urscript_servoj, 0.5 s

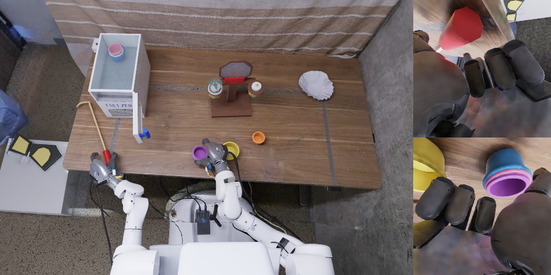R joints -56 -18 -56 -123 -76 -55 32, 442 63 57, 15 39 -91, -94 35 0, 82, tips -61 -118 234, -63 -214 234, -22 -142 136, 2 -144 130, 17 -149 127. L joints 80 13 -7 -112 19 45 40, 436 506 22, 64 5 -77, -9 100 0, 63, tips -79 134 216, -80 209 217, -40 149 120, -16 154 117, 1 158 112. Camera 50 49 1221, 38 0 -93, 2 -100 1
servoj([-0.9824, -0.3101, -0.9715, -2.1520, -1.3314, -0.9542, 0.5598]) # right
rq_move(34) # right
set_thumb([-0.061, -0.118, 0.234]) # right
set_index([-0.063, -0.214, 0.234]) # right
set_middle([-0.022, -0.142, 0.136]) # right
set_ring([0.002, -0.144, 0.130]) # right
set_little([0.017, -0.149, 0.127]) # right
servoj([1.3934, 0.2220, -0.1171, -1.9608, 0.3270, 0.7854, 0.7011]) # left
rq_move(87) # left
set_thumb([-0.079, 0.134, 0.216]) # left
set_index([-0.080, 0.209, 0.217]) # left
set_middle([-0.040, 0.149, 0.120]) # left
set_ring([-0.016, 0.154, 0.117]) # left
set_little([0.001, 0.158, 0.112]) # left

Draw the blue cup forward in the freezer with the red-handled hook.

rq_move(27) # right
set_index([-0.063, -0.213, 0.234]) # right
servoj([1.3770, 0.2146, -0.1123, -1.9054, 0.3224, 0.7448, 0.7193]) # left
rq_move(88) # left
